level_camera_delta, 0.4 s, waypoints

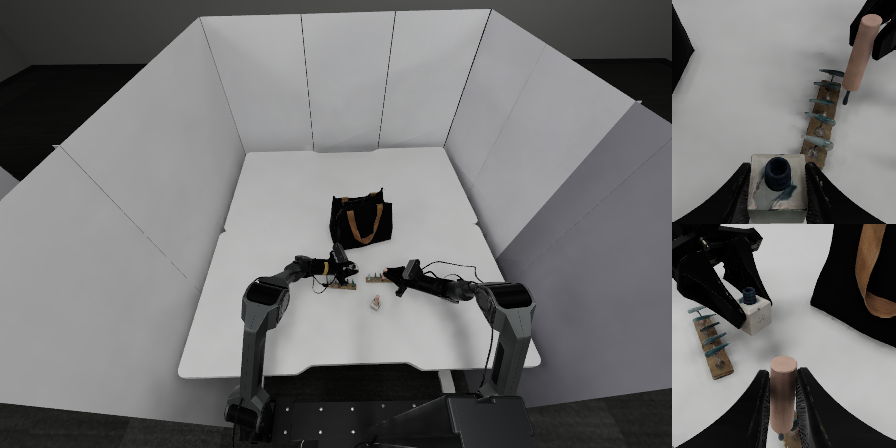R 175 864 471, -81 33 49, 52 1 86, 13. L 52 892 506, 81 53 26, 30 0 -95, 27. Camera 963, -1 78 63, 100 2 0

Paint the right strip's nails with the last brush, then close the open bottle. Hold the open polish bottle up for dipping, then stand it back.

R497498510500500500487 L500500500500500500473
